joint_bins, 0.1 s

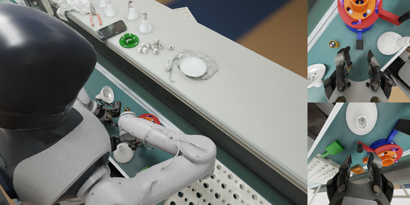R joints 6 -67 -27 -122 -33 -35 67, 219 -52 137, 0 0 -100, 62 78 -1, 49. L joints 172 38 -120 -132 13 35 2, 252 129 113, 41 -46 -79, -75 -66 0, 48. Camera 64 -334 1065, 38 35 -85, 68 -74 0

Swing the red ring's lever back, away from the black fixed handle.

128 128 128 128 128 128 128 100 128 128 128 128 128 128 128 102
